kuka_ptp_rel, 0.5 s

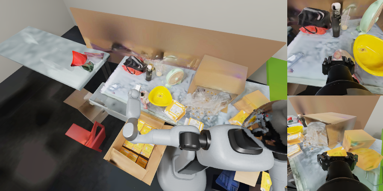R joints -109 64 85 112 14 -27 -65, 296 -466 173, 74 30 -60, 37 -93 -1, 102. L joints 67 -24 -23 -76 -42 37 27, 541 538 81, 59 -12 -80, -27 -96 -5, 55. Camera -168 447 1224, 51 4 -86, 9 -100 0

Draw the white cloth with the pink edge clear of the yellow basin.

L: PTP_REL {A1 -5.38, A2 0.93, A3 7.65, A4 2.59, A5 -2.43, A6 -1.34, A7 -1.58}
L: GRIP(49.7)
